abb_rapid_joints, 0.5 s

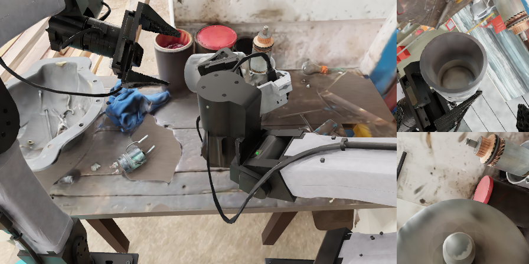R joints 57 71 34 31 61 75, 302 -46 261, 99 -9 -5, -8 -34 -94, 76. L joints -1 99 89 -76 71 -58, 316 67 277, 0 -94 -33, 81 -20 56, 94. Camera -90 -7 567, 62 3 -78, 4 -100 -1
T_ROB_R: MoveAbsJ [56.5,71.4,34.1,31.3,61.1,75.1], vmax, fine, tool0;
T_ROB_R: g_MoveTo 75.9;
T_ROB_L: MoveAbsJ [-0.9,98.6,88.7,-76.2,70.6,-57.8], vmax, fine, tool0;
T_ROB_L: g_MoveTo 94.0;

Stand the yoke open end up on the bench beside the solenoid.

T_ROB_R: MoveAbsJ [56.6,71.8,32.5,37.5,58.7,75.1], vmax, fine, tool0;
T_ROB_R: g_MoveTo 34.9;
T_ROB_L: MoveAbsJ [-0.9,98.8,88.7,-76.2,71.3,-57.8], vmax, fine, tool0;
